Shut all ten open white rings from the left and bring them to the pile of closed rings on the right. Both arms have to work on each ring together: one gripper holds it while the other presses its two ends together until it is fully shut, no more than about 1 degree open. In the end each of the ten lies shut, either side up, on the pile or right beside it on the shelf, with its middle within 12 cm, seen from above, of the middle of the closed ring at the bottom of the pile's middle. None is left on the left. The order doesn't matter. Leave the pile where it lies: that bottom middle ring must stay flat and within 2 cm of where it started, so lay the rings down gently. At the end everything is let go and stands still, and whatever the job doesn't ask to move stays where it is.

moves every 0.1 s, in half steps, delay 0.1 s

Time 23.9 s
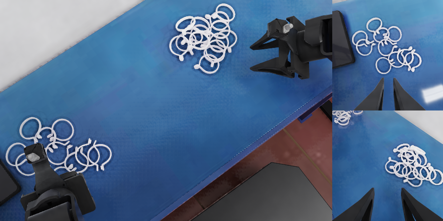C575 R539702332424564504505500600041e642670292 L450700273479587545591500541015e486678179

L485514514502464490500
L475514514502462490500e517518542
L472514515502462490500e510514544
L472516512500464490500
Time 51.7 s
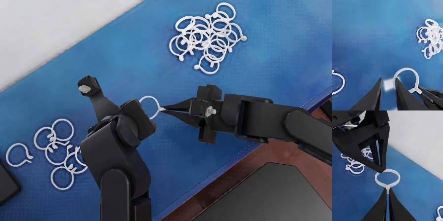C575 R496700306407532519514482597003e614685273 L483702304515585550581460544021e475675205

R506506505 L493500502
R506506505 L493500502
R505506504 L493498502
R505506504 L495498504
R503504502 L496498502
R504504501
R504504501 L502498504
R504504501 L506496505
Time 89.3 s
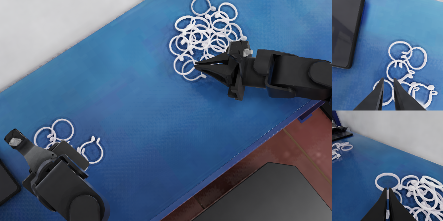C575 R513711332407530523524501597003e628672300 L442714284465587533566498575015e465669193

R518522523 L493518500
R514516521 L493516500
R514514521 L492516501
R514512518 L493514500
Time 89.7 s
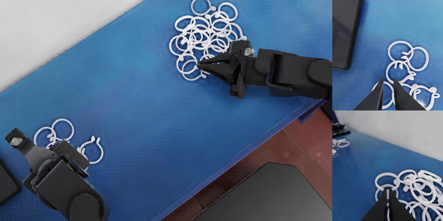C575 R514713334408531523524501597003e628672300 L442715284465588533566498575015e466669194

R514514515 L494512498
R512514511 L494510498
R510512513 L494510498
R510506510 L494508498
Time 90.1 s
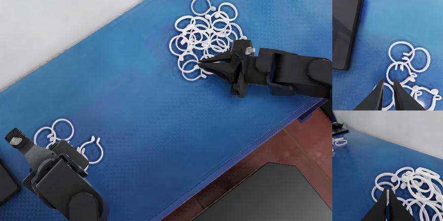C575 R515715335408531524525501597003e628672301 L441716284465588532566498576015e466669194

R507502508 L498504499
R507500508
R507500508
R507500508
R505500506
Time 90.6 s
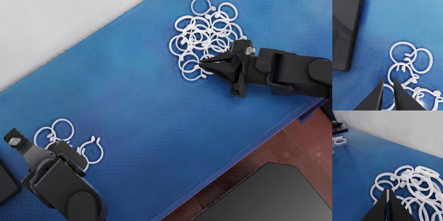C575 R515715335408531523525501597003e628672301 L441716284465588532565498576015e466669194

R505502506
R505502504
R504502505
hold
hold
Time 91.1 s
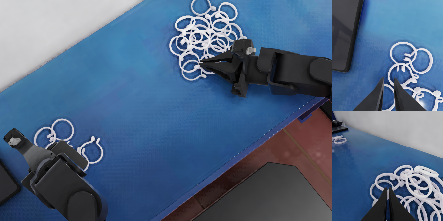C575 R515715335408531524525500597004e628672301 L441717284465588532565499576015e466669195

hold
R502502501500500500516 L499508502
R502500501500500500516 L496514505
R502500501500500500514 L495520506
L496522509
R504494498 L494516505
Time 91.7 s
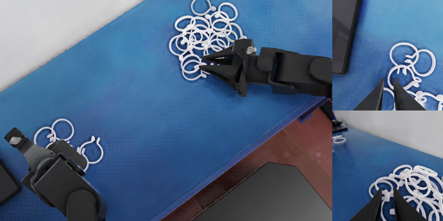C575 R516716336408531524525500597018e629671301 L440720285465588532566499575015e466670195

R510486497 L496512502
R522474494 L497504500
R528462489
R532466484497494490523 L500500503501500498485
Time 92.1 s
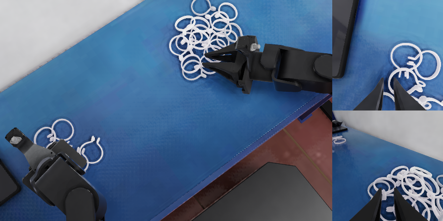C575 R520712335409534523524499597023e633669302 L440721285465588532566499575010e466670196

R531470486496490482523 L500500503501500498485
R534462495497486480513
R535462496497484478500
R538464503500484477500
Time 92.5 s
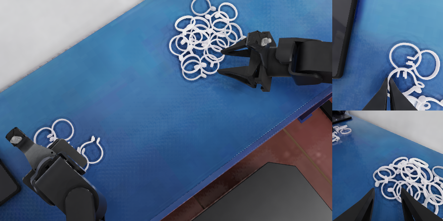C575 R529709334415552513515500599040e640662306 L440721285465588532566499575003e466670196

R534462505500482477500
R532470501497484478500 L497500500
R529474502497486480500 L494498501
R514484495499490492500 L490498500
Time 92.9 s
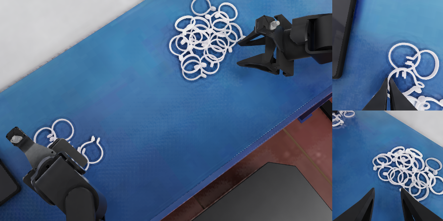C575 R536704337424565506507500600040e644656312 L440721285466588532566498575003e466670196

R500492490 L487498498
R493500482 L484496495
R493500482 L482494494
R493500482 L482482494
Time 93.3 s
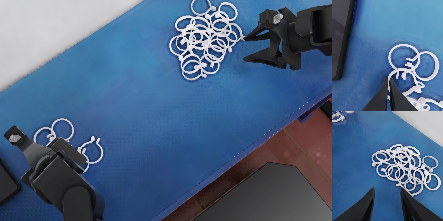C575 R536704337424565505506499600040e645654313 L440721286467589532566497575003e466670197

R495500486 L485476494
R496500489 L485474494
R498500493 L484470495
R498500496 L487468498
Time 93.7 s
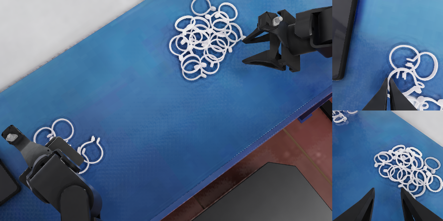C575 R536703336424565504505499600040e645654313 L439720286468589531566497575003e465669197

L488466499
R500502497 L487468498502500507498
L487470498502500507498
L491476498
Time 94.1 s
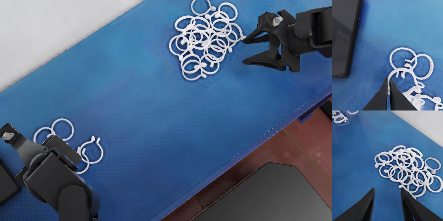C575 R536703336424565504505499600040e645654313 L439716286467589532565497576003e464668197

L491482496
L491484496
L489486494
L491486496
L491488496
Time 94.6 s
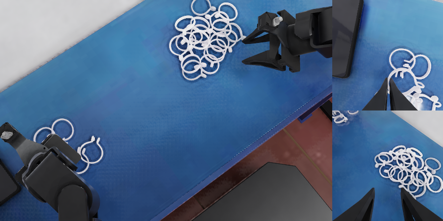C575 R536703336424565504505500600040e645654313 L438715286467589532565498576003e464668196

L492492497
L498496499
L498496499
hold
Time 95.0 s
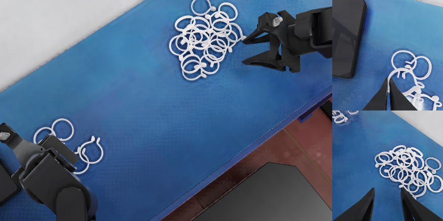C575 R536703336424565504505500600040e645654313 L437714285465588532566498575003e463668196

hold
hold
hold
R484498485508496503500 L526490512500508500498
R467494471514492508500 L550476523502514501498
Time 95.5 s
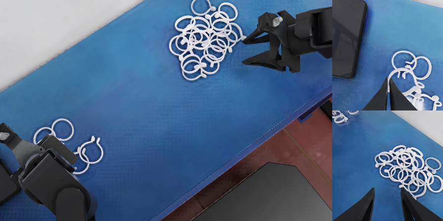C575 R535703335423564505503496600040e644655313 L439712286466588532567499574003e463667196

R461492461510492510500 L556472529504516501498
R453492455510490513500 L562478534506516502498
R454492458516490512500 L568482536505518504498
R447490453515488514500 L585486541504520501498
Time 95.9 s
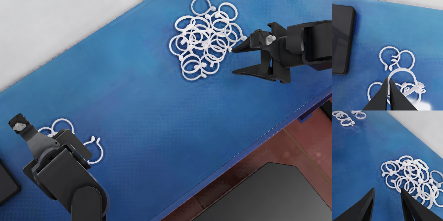C575 R527702328419558506497486599040e641659311 L448708290466586537574501567003e464668198

R444488448515486514500 L591486545506520499498
R446490452518488513500 L591488545507520498498
R443486455516490515500 L588486543506520499498
R463490473507494510500 L560492530504514498498
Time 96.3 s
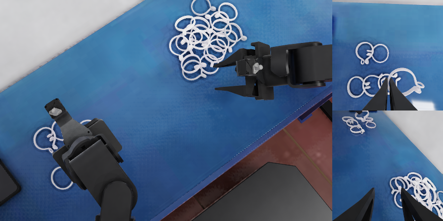C575 R519701320414551506492475596040e637663309 L461706295469585542581501559003e466670201

R462490474510492510500 L561492533504514498498e525516524
R456492475517492510500 L565490533504514501498
R444490461515490514500 L585492541504518498498
R456488472510492510500 L571498528502514497498
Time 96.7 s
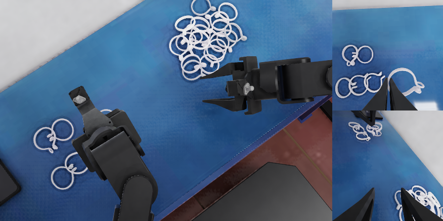C575 R511700312410544504487466593040e632666307 L472704301472584546586501551003e469672205

R466494489508496506500 L552496524504510498498
R468496499511498506500 L545494523503510500498
R462498491508496506500 L552494524503512500498
R467502491505496504500 L549494524504510498498
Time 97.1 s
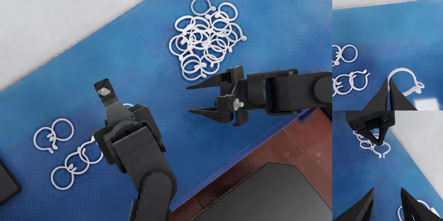C575 R507699309409541503486461591040e628668307 L477704303473584548588501547003e471673207

R476504499506498502500 L539494521504508498498
R479502504506500502500 L534496518503508500498
R482502504 L526496515501506498498
R481502506 L520496513
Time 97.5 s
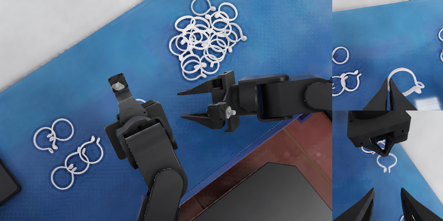C575 R504699308408540503485459590040e625670306 L481704304475583549590501544003e472673209

R480506510 L516496512
R479506512 L517498510
R477508510 L517498510
R483504510 L518500509
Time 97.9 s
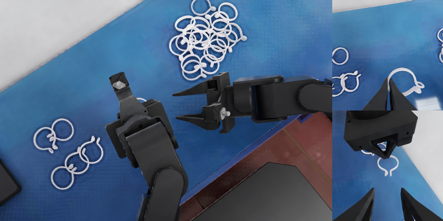C575 R502700308408540503485459590040e623671306 L481703305475583550590501544003e472673210

R488502509 L514500508
R493502510 L506502502
R493502510
R493502510
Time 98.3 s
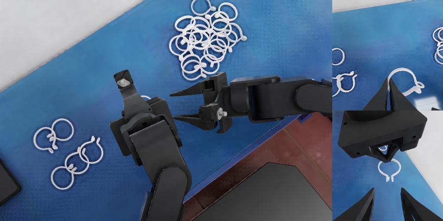C575 R501701308408540503485459590040e622671306 L483703306476583550590500543003e473674210

R493502510
R494500505
R495498504
hold
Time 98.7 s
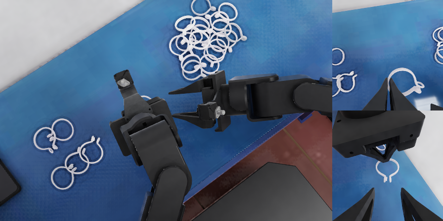C575 R500700309408540504485458590040e621671306 L483703306476583550590500543003e473674210

hold
hold
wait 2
R488504496
R480506493497500500500
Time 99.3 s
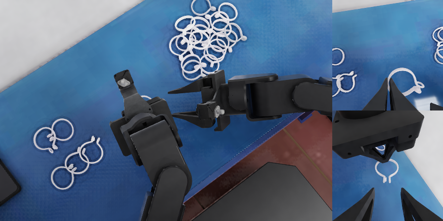C575 R500701309408540504486458589040e620671306 L483703306476583550590500543003e473674210

R477506490
R484506495
R487510500
R488510503
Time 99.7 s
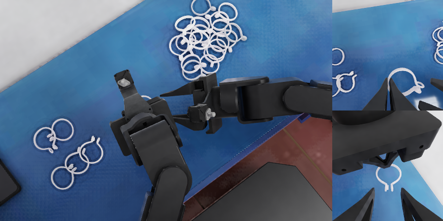C575 R496702308408539503486459590040e617672306 L483703306476583550590500543003e473674210

R487508500
R490506500
R491506498
R494504498
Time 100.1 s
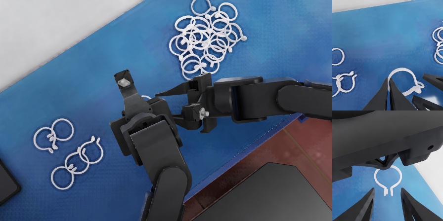C575 R494703308408539503486459590040e615673306 L483703306476583550590500543003e473674210

R497502498
R500502500500498500460
R500502500500500500460
R502502501501500498475
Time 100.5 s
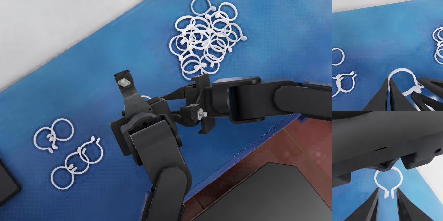C575 R493703308408539503485459590006e614673306 L483703306476583551590500543003e473674210

R503502500501500498495
hold
hold
hold
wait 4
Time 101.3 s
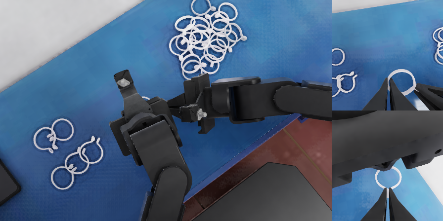C575 R493703308408539503485459590003e614673306 L483703306476583550590500543003e473674210

L500500500500500500518
L500498500500500500518
R499506502 L501494498502500501514
R499508502 L501488498
R499512504 L504482495
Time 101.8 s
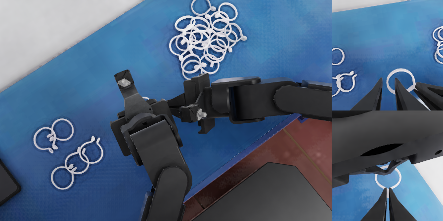C575 R493703308408540503485458590003e614673306 L484703305477583550591500542019e473674210

R498516506 L500478493
R522514521497502500498 L469482485
R544508538496504499498 L437488478
R543508537 L435496477
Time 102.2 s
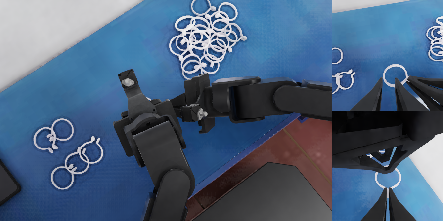C575 R496705311408540503485460590003e616672306 L481701303479584550591499541019e470672208

R550508547494510498498 L421496479500502503500
R545500541484516501498 L428500483500514497500
R549502544486518499498 L402498477498512503500
R557506550484518498498 L388500476498510503500
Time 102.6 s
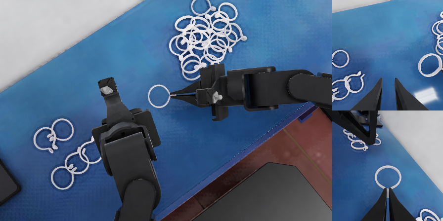C575 R503706317409541506492467594003e622670307 L474701301488584552595495530019e463668202

R555502553483518500498 L394512478494514501500
R552500554486518499498 L394518476494512501500
R553504552486518499498 L384516476493510502500
R555504551484520498498 L388518474493512500500
